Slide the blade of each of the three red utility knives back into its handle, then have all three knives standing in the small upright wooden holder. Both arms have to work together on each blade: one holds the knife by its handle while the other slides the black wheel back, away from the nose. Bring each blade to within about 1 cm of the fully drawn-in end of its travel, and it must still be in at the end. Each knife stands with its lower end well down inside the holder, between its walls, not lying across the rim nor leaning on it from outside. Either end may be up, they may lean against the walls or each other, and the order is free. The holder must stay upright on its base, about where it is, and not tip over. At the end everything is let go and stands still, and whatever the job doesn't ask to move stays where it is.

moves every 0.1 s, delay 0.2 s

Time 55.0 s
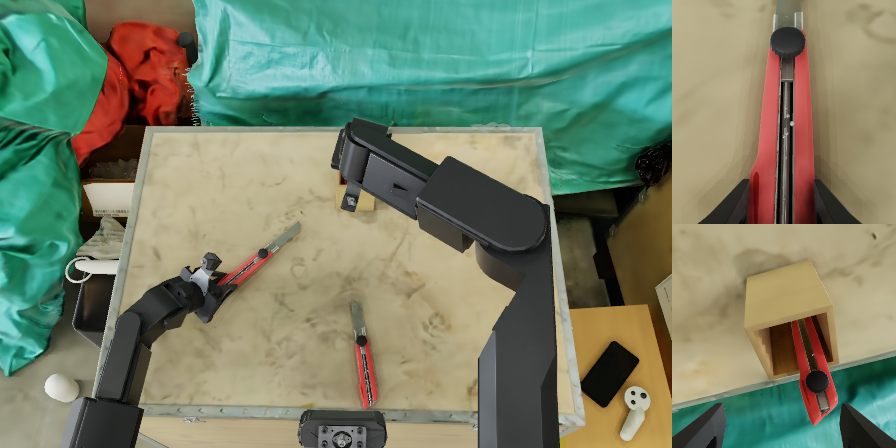C564 R516754403493597524409484538057e566691340 L446801370555564554570501428031e394767273

R517514453477525527487 L513471498500509500490
R514515460477524530481 L532466499502521500490
R521515473479525527489 L546466498504531500490
R526521477477527526483 L553476499502536502490
R526530477475528526489e553527461 L556487499500538502490
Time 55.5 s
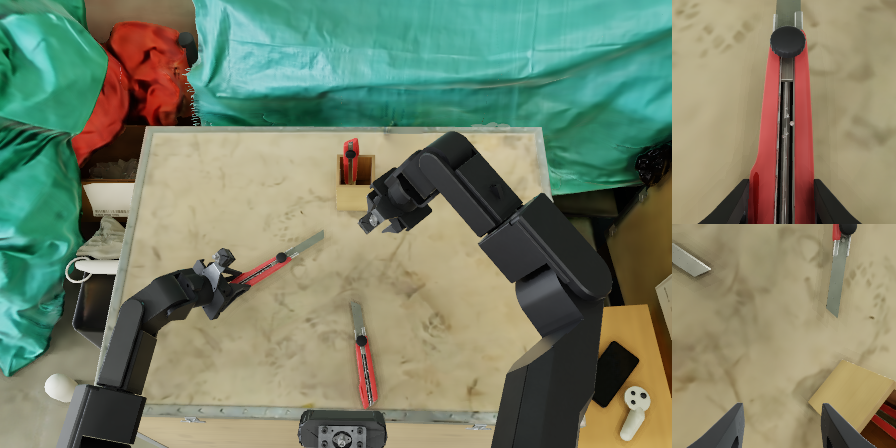C564 R520759378450587498446472579032e594716330 L461791366569564535545500411031e396764283

R529532472477524521486e552520458 L555492500499531500490
R524529466478521521492 L550492501498522499490
R504531468481516519495 L528497499499511500490
R493533474486511514500 L513498501499503500490
R476525486493506509500 L503499500
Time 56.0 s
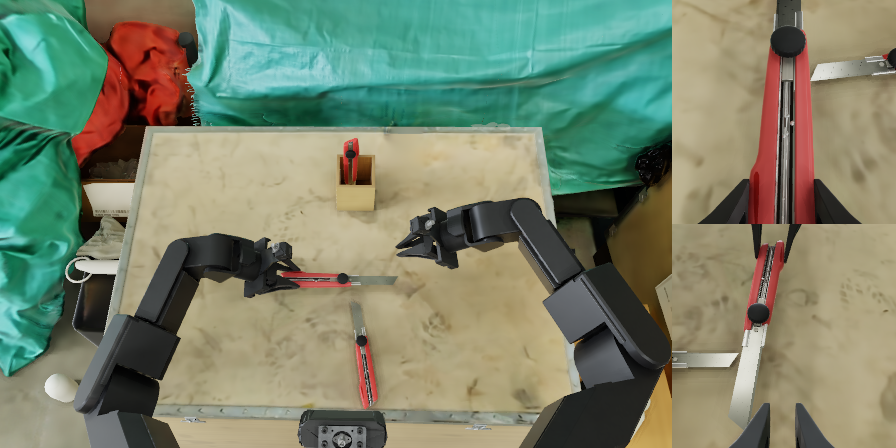C564 R529772367416555501497495600012e612733313 L485786364576565499498501400031e404758306

R467521493498502504500
R467513496 L500496502
R475505496 L501496501
R492504498 L501497501
R498504497 L500497500e497495502
